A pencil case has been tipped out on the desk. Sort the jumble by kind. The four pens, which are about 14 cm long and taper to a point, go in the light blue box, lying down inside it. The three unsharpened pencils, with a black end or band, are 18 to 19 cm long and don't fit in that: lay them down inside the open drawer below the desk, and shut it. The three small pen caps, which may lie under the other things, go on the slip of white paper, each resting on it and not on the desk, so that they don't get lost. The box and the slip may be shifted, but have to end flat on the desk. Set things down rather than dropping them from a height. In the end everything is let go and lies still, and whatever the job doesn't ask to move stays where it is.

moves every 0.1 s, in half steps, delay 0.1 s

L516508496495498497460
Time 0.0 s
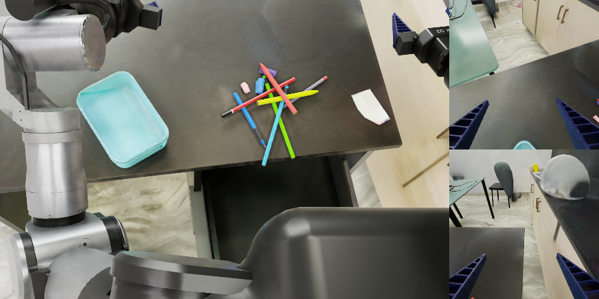C568 R600667386482530594598501518104e617660257 L469665385519558579597498477103e463648272

L531514493489494495460
L572528485476488490460
L602540478465482485460
L626546475459480482465
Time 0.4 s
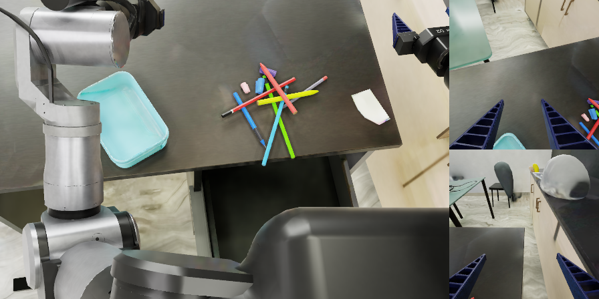C568 R600667386482530594598501518104e617660257 L478670382517567572599490487050e467649275

L628550474457476483481
L630554472456474487494
L630554472457472489500
L630552472457470489500e564470557
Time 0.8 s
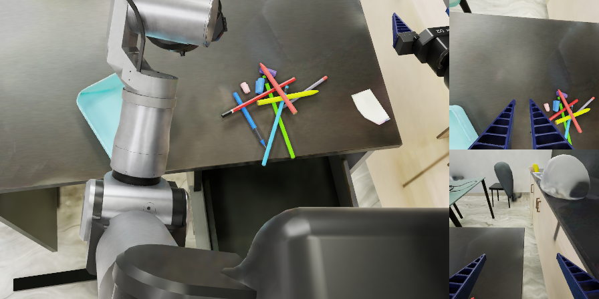C568 R600667386482530594598501518104e617660257 L503681376513585551597478512023e483648287

L629554470457468491500e560460558
L616552471459470498500
L614550471461472499500
L579536478473480500500
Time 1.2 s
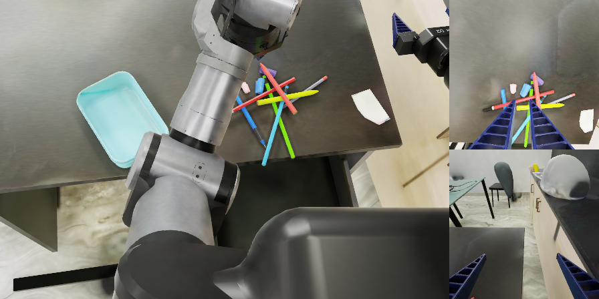C568 R600667386482530594598501518104e617660257 L529692371509596526589481541023e497641297

L548522487483488502500e522462528
L517510496491494502500e499476520
hold
hold
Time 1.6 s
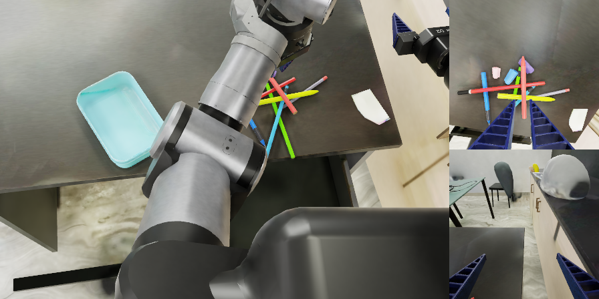C568 R600667386482530594598501518104e617660257 L538696368507599516586486550023e504635302

hold
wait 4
L505510497
L509520496
L517540488
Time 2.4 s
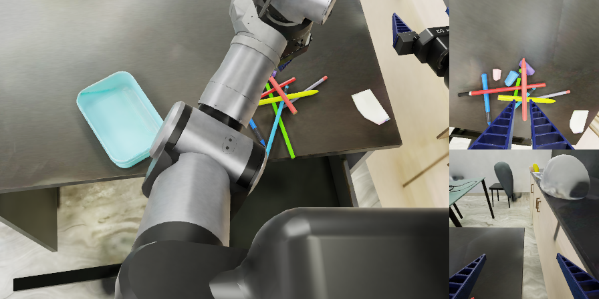C568 R600667386482530594598501518104e617660257 L538697368507598516586486550023e504635302

L522554485e493506496
L515548487e487500501
L499536498
L501522502
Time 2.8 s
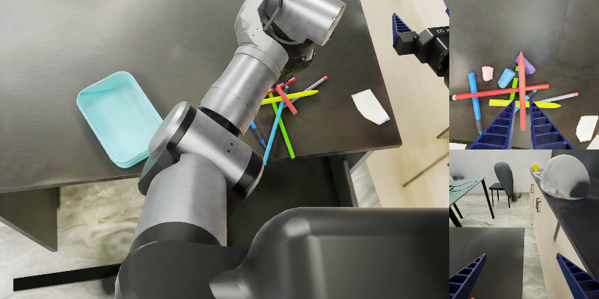C568 R600667386482530594598501518104e617660257 L541706367507598516586486550023e504636302

L504518499
L504510499500500500477e487492509
L505504497500500500477e483490510
L496500501500500502490
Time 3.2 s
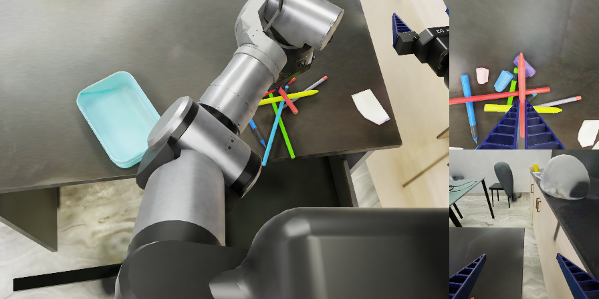C568 R600667386482530594598501518104e617660257 L541708367507598516585486550009e503635302

L502500499500500500493
L500500498500500500493
L500502498500500500493
hold
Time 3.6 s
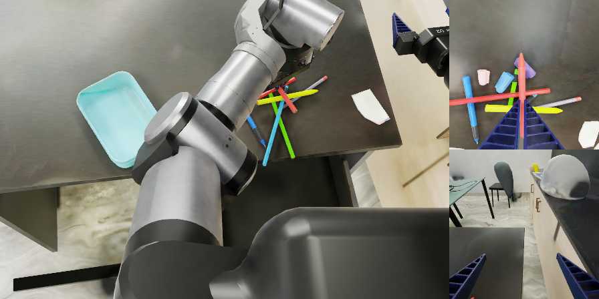C568 R600667386482530594598501518104e617660257 L541708367507598516586486550008e502634303

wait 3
L500486500
L500472500
L481454495
L461444490
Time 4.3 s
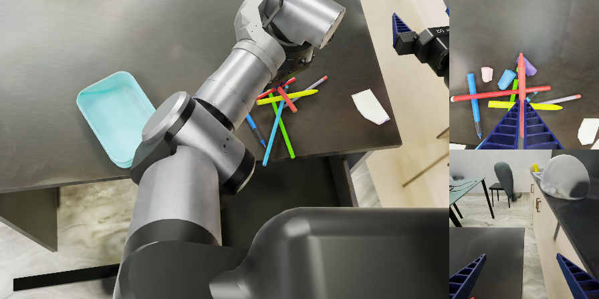C568 R600667386482530594598501518104e617660257 L540705366506599516586487550008e499634303

L427448480501498504493e416500498
L404450470501496506493e401496494
L384466467500498508493
L387480464499498506493
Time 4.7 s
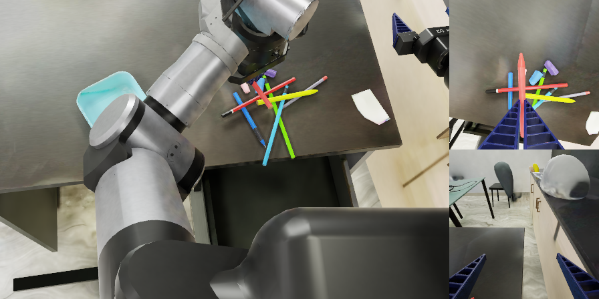C568 R600667386482530594598501518104e617660257 L524695362503599515585489552008e484634301

L382492462499498506493
L382496462501498506493e401488459
L382498462501496506493e399476457
L381500464501498506493
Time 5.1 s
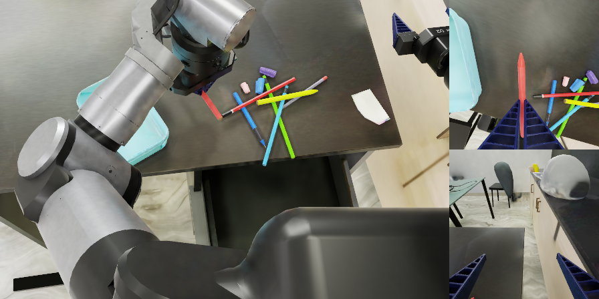C568 R600667386482530594598501518104e617660257 L499693354498599514584494554008e465634293

L382502462499498506493
L379500464499496506493
L393504467499496506493e432462450
L400508469499496506493e439458454
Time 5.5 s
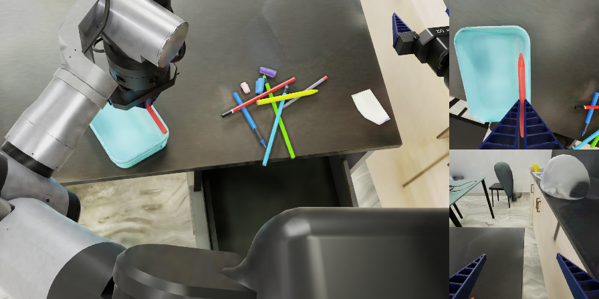C568 R600667386482530594598501518104e617660257 L475694346494599513583498556008e449630283

L429508478
L458506486
L484502496
L494500499
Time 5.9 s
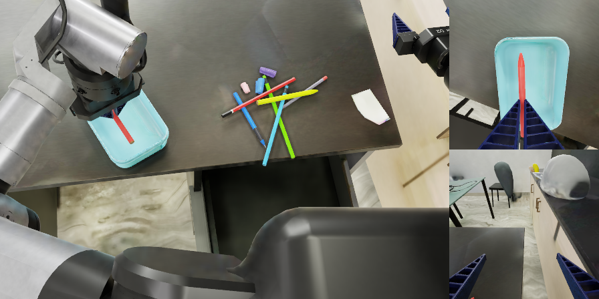C568 R600667386482530594598501518104e617660257 L462695342491599512582500557008e442625277

hold
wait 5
L499512504
L497524503500504500492
L498548501
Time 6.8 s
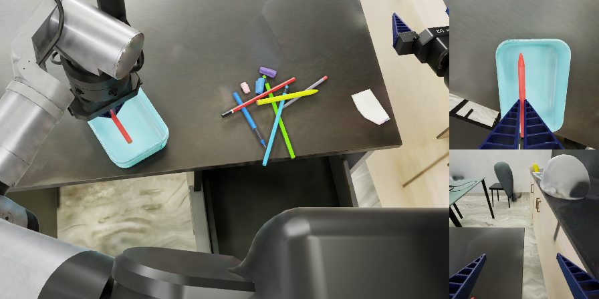C568 R600667386482530594598501518104e617660257 L461696343492599513583499556008e442625276

L498566500
L499562496
L499546496
L500532498
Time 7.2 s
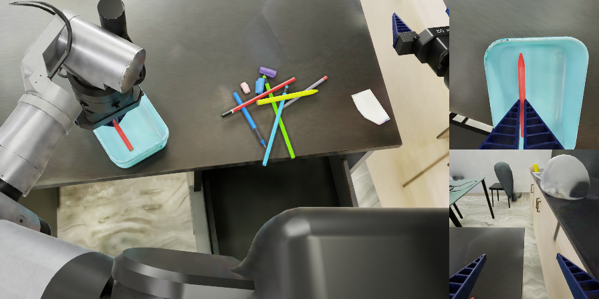C568 R600667386482530594598501518104e617660257 L461707343492599513583499556008e444629276

L501526496
L501514496500500502514
L500508498500500502510
L500504498500500500507
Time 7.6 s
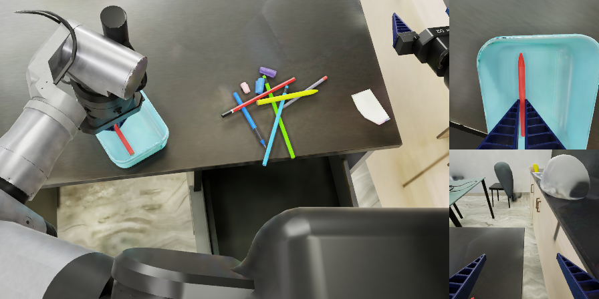C568 R600667386482530594598501518104e617660257 L461711343491599513583500556014e445631276

hold
hold
hold
hold
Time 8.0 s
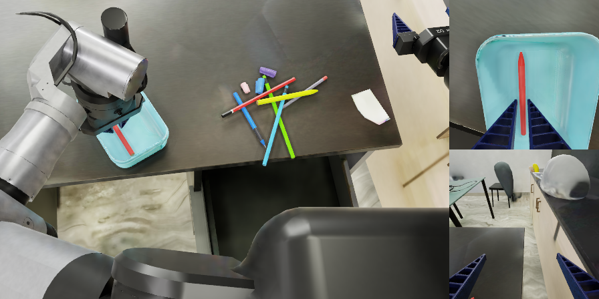C568 R600667386482530594598501518104e617660257 L461711343491599513583500556018e445630276

L500484500
L500470500
L500440502498520500512
L501418502496540499512
L522422512498554500500
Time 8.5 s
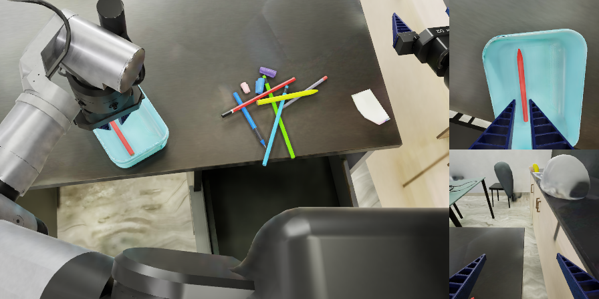C568 R600667386482530594598501518104e617660257 L461703342493599512589500546025e443627277

L546440515496560499494
L580470520497564497494
L600492527497564497500
L614504524497564497500
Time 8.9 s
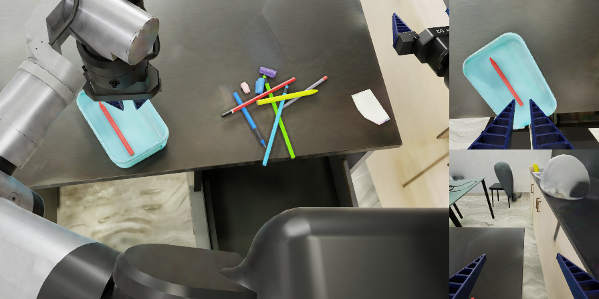C568 R600667386482530594598501518104e617660257 L473693346500599511600500503024e445623283

L611502527499562498500
L607504526501562496500
L607504526503564497500e555496553
L607504526503564497500e558492549
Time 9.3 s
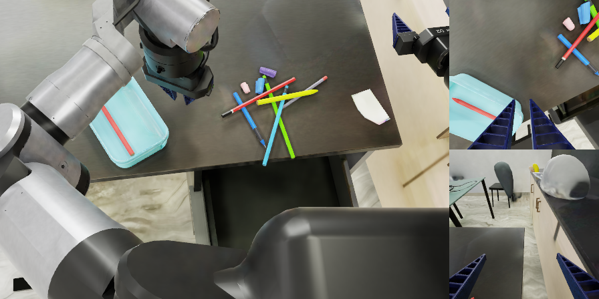C568 R600667386482530594598501518104e617660257 L496694351507599509590497457024e456624294

L609502527503562497500
L609504527505562495500
L609504527507562496500
L599504523507556496500
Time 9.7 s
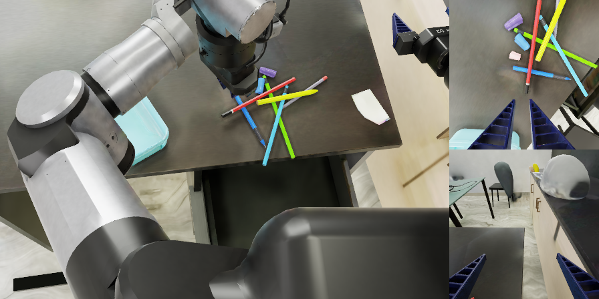C568 R600667386482530594598501518104e617660257 L519695357515599508560497420024e469624303

L591502523507552496500
L562502515505536497500
L539502510502520499500
L515502506500508500500
